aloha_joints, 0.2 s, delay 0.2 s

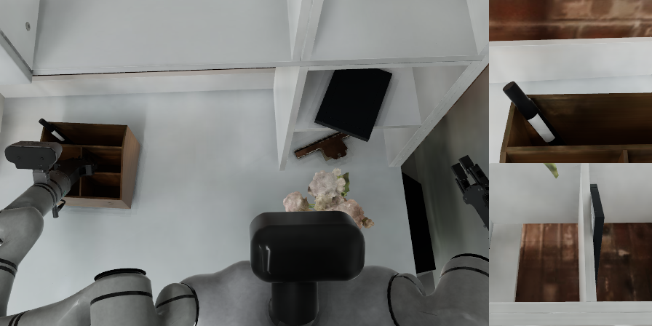R joints -42 101 -71 -85 -36 -73 -20, 256 -361 269, 93 37 0, 0 1 100, 38. L joints 11 -67 102 95 101 33 -170, 364 418 109, 65 -13 -75, -11 -99 7, 3. Camera -54 71 1219, 33 -1 -94, -4 -100 0
[0.193, -1.163, 1.781, 1.654, 1.771, 0.569, -2.964, 0.05, -0.725, 1.759, -1.239, -1.487, -0.630, -1.283, -0.349, 0.59]

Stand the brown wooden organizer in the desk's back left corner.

[0.161, -1.225, 1.773, 1.634, 2.058, 0.567, -3.197, 0.00, -0.725, 1.759, -1.239, -1.487, -0.630, -1.283, -0.349, 0.59]
